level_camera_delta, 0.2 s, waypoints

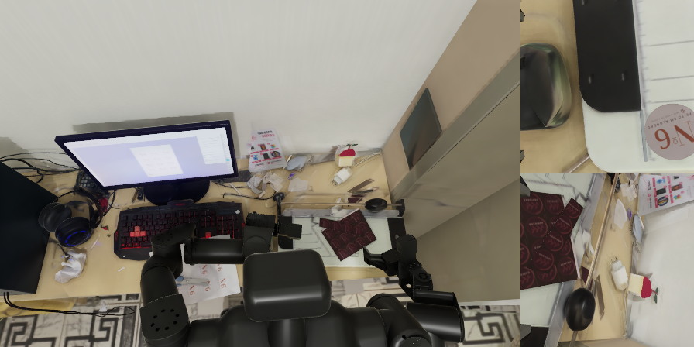R 361 1014 247, -24 60 76, 95 -2 31, 107. L -12 1135 282, 0 100 0, -11 0 -99, 107. Camera 1166, -2 90 44, 100 2 0

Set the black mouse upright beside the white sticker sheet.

L501517498500500500500
